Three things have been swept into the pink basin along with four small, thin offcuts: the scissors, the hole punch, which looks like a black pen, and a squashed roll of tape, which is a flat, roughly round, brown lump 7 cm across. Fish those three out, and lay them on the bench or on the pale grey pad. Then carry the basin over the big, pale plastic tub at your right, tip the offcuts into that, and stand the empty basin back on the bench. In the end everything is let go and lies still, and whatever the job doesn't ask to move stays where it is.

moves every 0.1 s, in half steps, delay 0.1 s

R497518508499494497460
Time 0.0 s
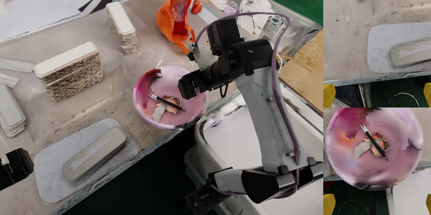C560 R538629349480590539589500545095 L416628279480589542586496550094

R494534517495486496460
R486568531490474492460
R479588546489464490473
R473612556487452489481
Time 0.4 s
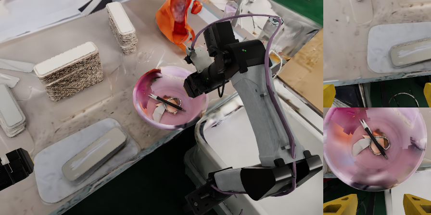C560 R537637351481593532585499553034 L416628279480589542586496550094

R469620563487446489494
R469624563489442490500
R469626561489440490500
R473626552491442490500
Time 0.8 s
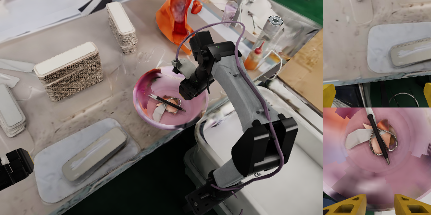C560 R533659360483597516570500572029 L416628279480589542586496550094

R475624544493444491500
R480606531495452492500
R484588522496460492500
R487550512501472496500
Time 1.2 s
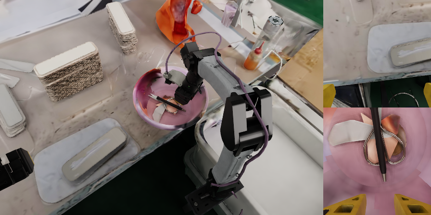C560 R531677366486599507552501585029 L416628279480589542586496550094

R492526505501482498500
R496510499500488500500
R495506496498492499500
R496506492496494499500
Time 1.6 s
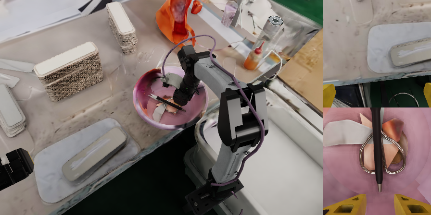C560 R530680368486599508547499588029 L416628279480589542586496550094

R497506490496496499500
R497508490496496499500
R497508490496496499500
R498508489494496500500
R498508489494496500500
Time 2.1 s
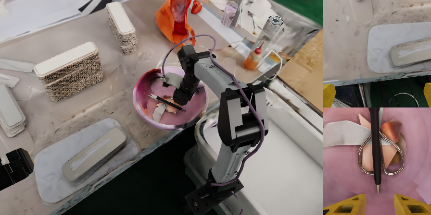C560 R530680368486599509546499589029 L416628279480589542586496550094

R498508489494496500500
R498508489494496500500
R498508489494496500500
R497534490494496500500
R498554493494498500500
R498568495494498500500
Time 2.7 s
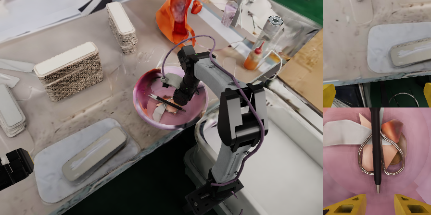C560 R530683367486599507545500589029 L416628279480589542586496550094

R496546501
R495534507
R495526509
R497532503
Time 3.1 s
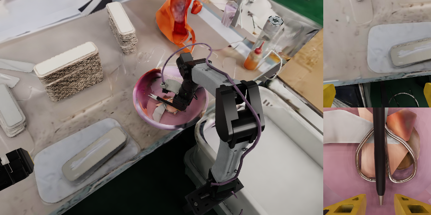C560 R530690367487599506545500589029 L416628279480589542586496550094

R497532501
R497528501
R497524501
R496524501
